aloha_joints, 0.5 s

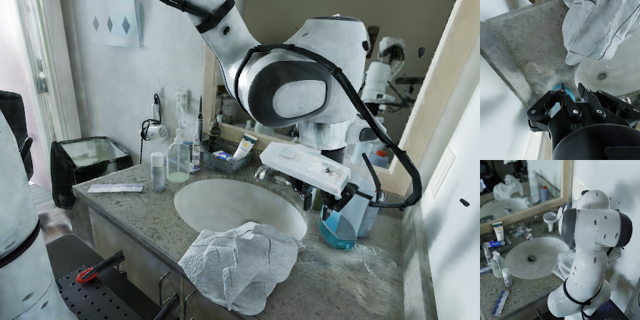R joints -14 -9 -25 -144 4 151 -30, 413 -315 138, 26 -10 -96, 23 97 -3, 38. Camera -35 -369 403, 80 45 -39, 53 -84 11
[-0.248, -0.150, -0.430, -2.513, 0.065, 2.640, -0.524, 0.43]

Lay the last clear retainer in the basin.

[-0.236, 0.028, -0.539, -2.379, 0.400, 2.687, -1.104, 0.44]
